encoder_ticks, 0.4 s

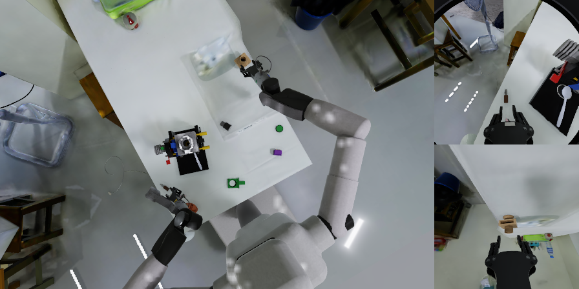R joints 91 48 -128 -71 -56 -10 24, 636 -376 93, 69 -12 -71, 17 99 0, 47. L joints -50 60 87 -128 -115 -9 79, 348 232 64, 46 18 -87, 38 -93 1, 28. Camera 352 -34 1318, 5 -2 -100, -55 -84 -1
3089,2591,597,1243,1416,1939,2320,47,1474,2735,3043,595,738,1949,2952,28

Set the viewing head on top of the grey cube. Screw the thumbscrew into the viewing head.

3044,2531,603,1348,1432,1936,2281,47,1485,2721,3057,655,755,1958,2907,28
